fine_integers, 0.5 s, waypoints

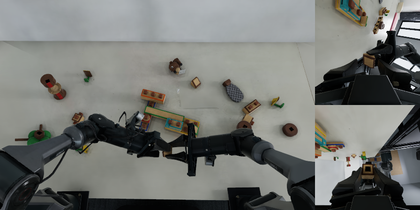R 163 -36 145, -2 89 -46, -99 6 16, 31. L 164 -6 152, -16 -83 -53, 10 -55 83, 55. Camera 2 2 849, 42 1 -91, 1 -100 0
16314,-3577,14470,-14472,17030,10525,3051,16403,-635,15174,21430,148,-2266,5514

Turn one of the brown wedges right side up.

16366,-3555,14538,-14447,17017,10500,0,16389,-2129,14441,21330,82,-2093,5524
